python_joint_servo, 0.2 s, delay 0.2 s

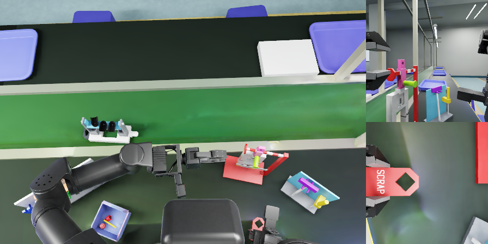R joints 39 -73 37 -139 -88 0 -61, 99 -252 44, 21 -4 -98, -20 -98 0, 49. L joints -52 46 -83 -110 -37 -19 12, 339 -89 317, 8 -100 0, 1 0 -100, 33. Camera 76 23 1252, 38 2 -92, 1 -100 -2
right.servo_j([0.685, -1.275, 0.654, -2.425, -1.529, 0.004, -1.062])
right.gripper.move(0.049)
left.servo_j([-0.914, 0.801, -1.441, -1.924, -0.653, -0.339, 0.203])
left.gripper.move(0.033)

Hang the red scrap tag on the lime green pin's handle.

right.servo_j([0.722, -1.255, 0.670, -2.443, -1.365, -0.068, -1.088])
right.gripper.move(0.006)
left.gripper.move(0.034)
